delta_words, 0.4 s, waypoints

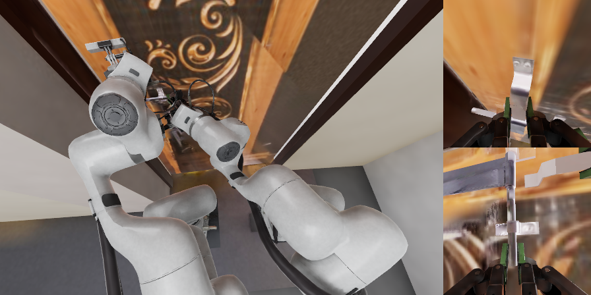R -165 551 449, -60 29 75, -6 -94 32, 16. L -273 451 435, -32 56 77, 92 0 39, 22. Camera 1610, 4 91 42, 100 -4 0

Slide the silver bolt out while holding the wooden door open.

R left 14 down 1 near 5 tipnear 1 ccw 1 open 15 L right 3 up 1 near 11 tipaway 1 ccw 1 tipleft 1 open 15
